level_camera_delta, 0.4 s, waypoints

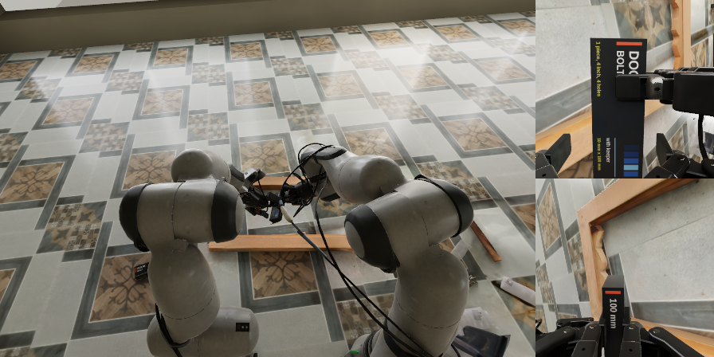R 32 931 645, -70 70 13, 69 71 -14, 18. L 11 942 589, 70 70 -13, 69 -71 -12, 89. Camera 1091, -2 77 63, 100 2 0

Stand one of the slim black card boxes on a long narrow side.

R500504501501499499492 L500498500501500500500
